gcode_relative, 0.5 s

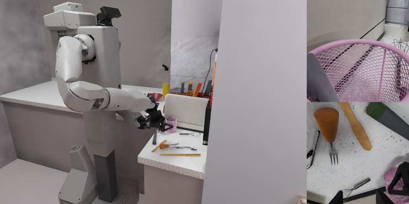R 463 -46 135, 22 36 -91, -79 61 5, 32. L 478 172 54, 92 39 -6, 40 -92 0, 82. Camera 803 -1135 717, -31 89 -34, 94 33 0

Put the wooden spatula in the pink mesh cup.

T1 G91 G1 X-9.0 Y-37.2 Z-29.2 A0.1 B-2.2 C15.2 S33.0
T2 G91 G1 X0.0 Y0.0 Z0.0 A0.0 B0.0 C0.0 S76.6
